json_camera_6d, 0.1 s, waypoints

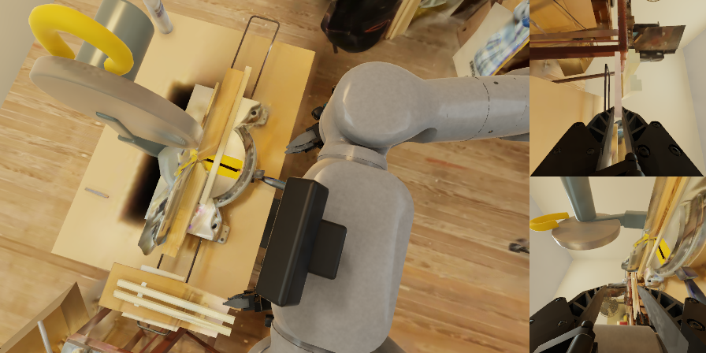R 63 -71 660, -92 38 -7, 0 17 99, 45. L -104 336 707, -99 11 0, -2 -16 -99, 9. Camera 848, 0 -17 -99
{"right": {"position": [0.063, -0.071, 0.660], "rotation": [-0.391, -0.907, 0.154, -0.001, 0.168, 0.986], "gripper": 0.045}, "left": {"position": [-0.104, 0.336, 0.707], "rotation": [0.113, 0.980, -0.165, -0.019, -0.164, -0.986], "gripper": 0.009}}

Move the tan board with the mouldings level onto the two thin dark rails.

{"right": {"position": [0.062, -0.070, 0.661], "rotation": [-0.387, -0.908, 0.158, -0.005, 0.174, 0.985], "gripper": 0.045}, "left": {"position": [-0.106, 0.336, 0.711], "rotation": [0.113, 0.980, -0.165, -0.017, -0.164, -0.986], "gripper": 0.000}}
